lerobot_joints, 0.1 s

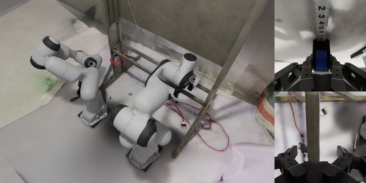R joints 0 -43 1 -153 1 111 45, 330 -245 327, 3 1 -100, -100 0 -3, 85. L joints -51 -44 112 -157 70 87 -51, 20 469 42, -81 -4 -59, -2 -100 9, 31. Camera -428 -495 1383, 45 36 -82, 63 -78 0
{"right_j1.pos": -0.1, "right_j2.pos": -43.3, "right_j3.pos": 0.9, "right_j4.pos": -152.9, "right_j5.pos": 0.9, "right_j6.pos": 111.5, "right_j7.pos": 45.2, "right_grip.pos": 100, "left_j1.pos": -51.0, "left_j2.pos": -43.9, "left_j3.pos": 111.7, "left_j4.pos": -156.6, "left_j5.pos": 70.4, "left_j6.pos": 87.2, "left_j7.pos": -51.1, "left_grip.pos": 37}

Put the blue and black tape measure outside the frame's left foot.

{"right_j1.pos": -0.1, "right_j2.pos": -43.3, "right_j3.pos": 0.9, "right_j4.pos": -152.9, "right_j5.pos": 0.9, "right_j6.pos": 111.5, "right_j7.pos": 45.2, "right_grip.pos": 100, "left_j1.pos": -51.5, "left_j2.pos": -42.8, "left_j3.pos": 112.9, "left_j4.pos": -155.3, "left_j5.pos": 72.7, "left_j6.pos": 86.8, "left_j7.pos": -53.5, "left_grip.pos": 1}
